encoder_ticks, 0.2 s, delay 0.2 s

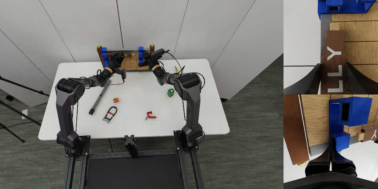R joints 19 118 -58 -8 -58 5, 510 -99 225, 89 44 5, -44 90 0, 0. L joints -25 122 -64 10 -54 84, 509 48 206, 85 -53 1, 1 0 -100, 38. Camera -171 -48 936, 47 -2 -88, -5 -100 0
2264,3387,1387,1954,1392,2105,0,1769,3441,1315,2164,1437,3001,38

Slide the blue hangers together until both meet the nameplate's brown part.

2295,3399,1374,1974,1420,2090,0,1769,3441,1315,2164,1437,3001,0
